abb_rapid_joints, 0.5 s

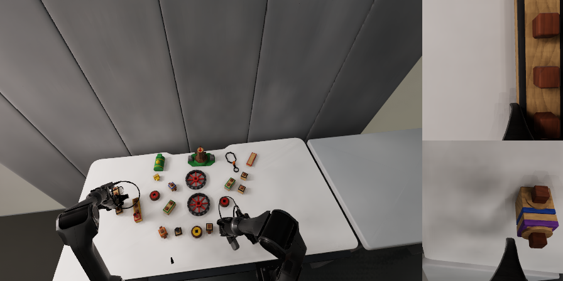R joints 49 103 -38 -40 59 -30, 203 -235 72, 19 -56 -81, 94 33 0, 45. L joints 17 117 -68 2 26 -5, 396 415 17, 23 9 -97, 34 -94 0, 31. Camera -75 -47 1007, 65 -4 -76, -9 -100 -3
T_ROB_R: MoveAbsJ [49.5,103.3,-38.4,-40.3,58.5,-29.6], vmax, fine, tool0;
T_ROB_R: g_MoveTo 44.8;
T_ROB_L: MoveAbsJ [16.7,117.4,-68.1,1.5,26.0,-4.8], vmax, fine, tool0;
T_ROB_L: g_MoveTo 31.4;

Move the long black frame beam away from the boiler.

T_ROB_R: g_MoveTo 45.4;
T_ROB_L: MoveAbsJ [16.5,117.3,-67.5,2.2,24.6,-5.8], vmax, fine, tool0;
T_ROB_L: g_MoveTo 45.0;
